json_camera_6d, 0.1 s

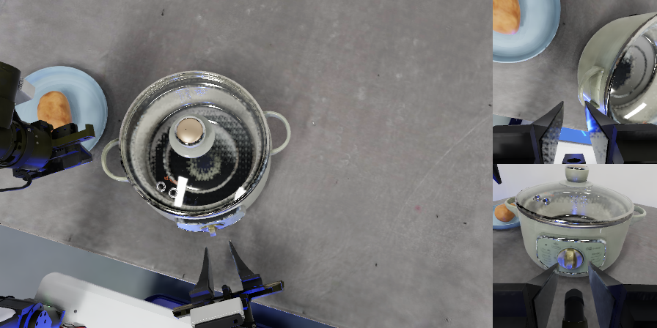R -42 137 676, -22 -83 52, 97 -24 2, 33. L -254 -6 654, 31 14 94, 93 -26 -26, 25. Camera 799, 0 -21 -98
{"right": {"position": [-0.042, 0.137, 0.676], "rotation": [-0.108, -0.508, -0.854, 0.970, -0.241, 0.021], "gripper": 0.033}, "left": {"position": [-0.254, -0.006, 0.654], "rotation": [-0.212, -0.954, 0.211, 0.928, -0.264, -0.263], "gripper": 0.025}}

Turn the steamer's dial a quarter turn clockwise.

{"right": {"position": [-0.043, 0.139, 0.681], "rotation": [-0.084, -0.490, -0.868, 0.975, -0.222, 0.031], "gripper": 0.032}, "left": {"position": [-0.246, -0.005, 0.659], "rotation": [-0.212, -0.953, 0.218, 0.923, -0.269, -0.274], "gripper": 0.024}}
